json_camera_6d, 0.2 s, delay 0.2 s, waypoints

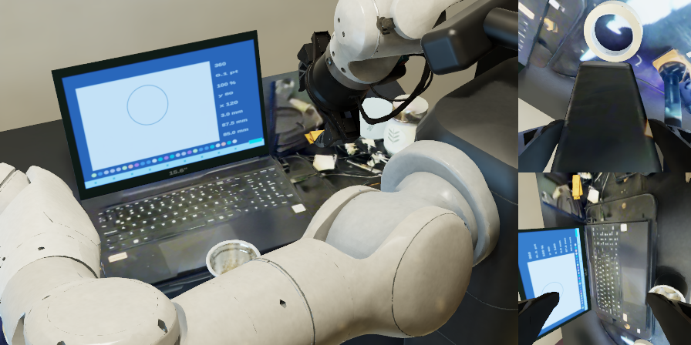R 66 -82 1034, -27 31 91, 25 94 -25, 81. L -348 113 1004, -41 29 86, -46 75 -47, 74. Camera 922, 0 -77 -64
{"right": {"position": [0.066, -0.082, 1.034], "rotation": [0.931, -0.163, 0.327, 0.252, 0.935, -0.249], "gripper": 0.081}, "left": {"position": [-0.348, 0.113, 1.004], "rotation": [0.790, 0.589, 0.172, -0.458, 0.753, -0.473], "gripper": 0.074}}

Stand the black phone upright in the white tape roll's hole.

{"right": {"position": [0.066, -0.082, 1.034], "rotation": [0.931, -0.165, 0.326, 0.252, 0.936, -0.247], "gripper": 0.082}, "left": {"position": [-0.339, 0.107, 1.036], "rotation": [0.503, 0.851, -0.152, -0.775, 0.366, -0.515], "gripper": 0.033}}
